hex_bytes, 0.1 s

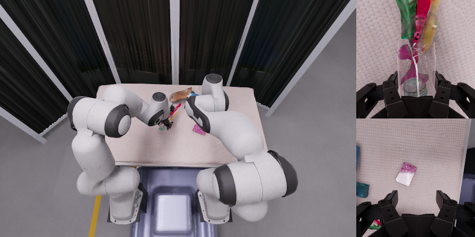R 157 960 568, 1 100 1, 1 1 -100, 63. L -89 1143 609, 1 100 2, 89 0 -45, 54. Camera 1204, 0 86 50, 100 -1 0

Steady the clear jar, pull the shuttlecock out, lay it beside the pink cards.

74E75B8DD80980E8047188467B98018077FC9D2D50
